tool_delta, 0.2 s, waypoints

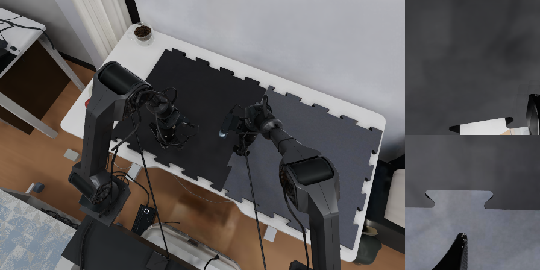R 147 875 314, -4 100 -1, 39 3 92, 88. L -136 910 312, -11 98 -14, 79 0 -61, 0. Camera 964, 0 93 36, 100 0 0

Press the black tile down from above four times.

R500500500501499500499 L498499500500499499500
